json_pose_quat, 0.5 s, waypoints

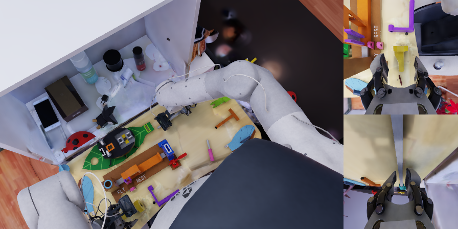R 419 -232 1, -2 -29 -96, 100 2 -2, 22. L 192 181 47, 0 -64 -77, -100 -1 0, 71. Camera 131 39 1150, 25 -17 -95, -57 -82 0
{"right": {"position": [0.419, -0.232, 0.001], "rotation": [0.095, 0.692, 0.707, -0.110], "gripper": 0.022}, "left": {"position": [0.192, 0.181, 0.047], "rotation": [0.241, 0.667, -0.662, 0.242], "gripper": 0.071}}

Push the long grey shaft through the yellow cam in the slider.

{"right": {"position": [0.418, -0.227, 0.019], "rotation": [0.095, 0.690, 0.709, -0.109], "gripper": 0.026}, "left": {"rotation": [0.242, 0.667, -0.662, 0.242], "gripper": 0.072}}
